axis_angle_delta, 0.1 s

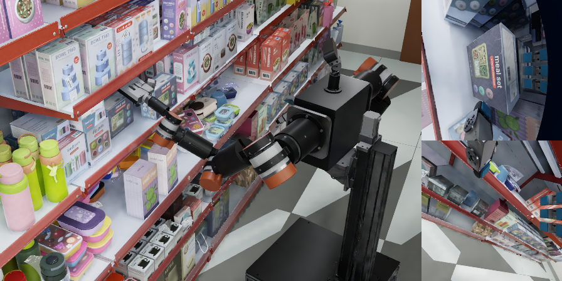R 566 -491 -278, 69 14 -71, -15 99 5, 141, tips -102 -34 150, -164 -200 127, -135 -219 125, -105 -237 123. L 796 445 139, 43 2 -90, 74 56 37, 99, tips -102 48 144, -131 165 143, -103 183 142, -71 192 139. Base. Head 30 30. Camera -810 1922 1256, 52 -67 -52, -79 -62 0

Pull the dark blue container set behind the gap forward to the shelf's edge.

right position: 0.0 0.0 0.0; gripper: 14.2; index: 0.0 0.0 0.0
left position: 0.6 0.3 0.1; rotation: -0.29 0.48 0.83 3.4; gripper: 10.2; thumb: 0.0 0.0 0.0; index: 0.0 0.0 0.0; middle: 0.0 -0.1 0.0; ring: 0.0 0.0 0.0
head: -0.1 0.0
